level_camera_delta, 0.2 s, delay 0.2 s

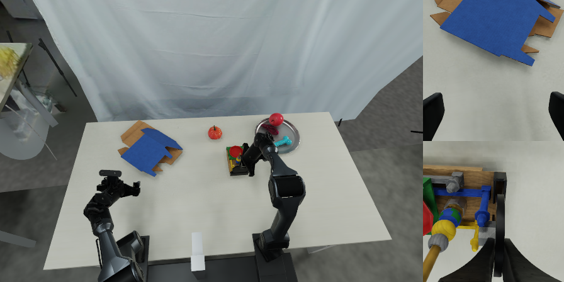R 174 946 492, -26 97 -2, 10 1 -100, 7. L -333 878 372, 6 74 67, 100 0 -9, 96. Camera 1054, 2 83 56, 100 -3 0

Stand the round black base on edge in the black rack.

R500504499499500500493 L500500500500500500501
